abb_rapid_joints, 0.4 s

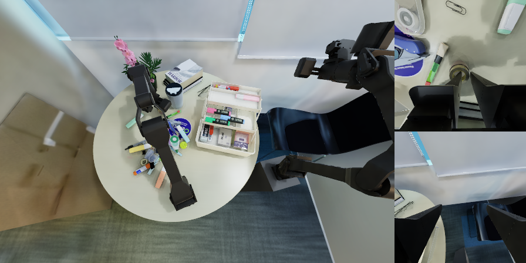R joints -22 70 74 -44 -1 1, 328 -360 285, 71 -27 -64, -38 -93 -2, 86. L joints 8 138 122 -71 4 -128, 481 290 47, 8 -6 -100, 69 72 1, 17. Camera 12 182 652, 41 -10 -91, -23 -97 1
T_ROB_R: MoveAbsJ [-21.9,70.1,74.3,-44.4,-0.6,1.1], vmax, fine, tool0;
T_ROB_R: g_MoveTo 86.0;
T_ROB_L: MoveAbsJ [8.3,138.0,122.3,-70.5,4.4,-127.5], vmax, fine, tool0;
T_ROB_L: g_MoveTo 16.5;

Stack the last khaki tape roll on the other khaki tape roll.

T_ROB_L: MoveAbsJ [8.2,137.7,125.2,-73.7,4.4,-127.6], vmax, fine, tool0;
T_ROB_L: g_MoveTo 16.3;
